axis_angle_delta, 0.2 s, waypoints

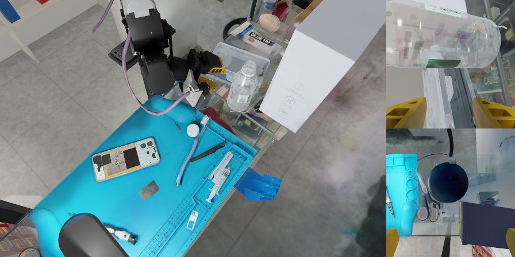R 276 -355 314, 50 0 -86, -1 -100 0, 94. L 283 314 59, 65 66 -37, -10 -41 -91, 41. Camera 493 -36 560, -29 35 -89, 76 65 1

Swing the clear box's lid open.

right position: 0.0 0.0 0.0
left position: 0.4 1.3 -0.3; rotation: 0.99 -0.06 0.15 11.2; gripper: 4.0
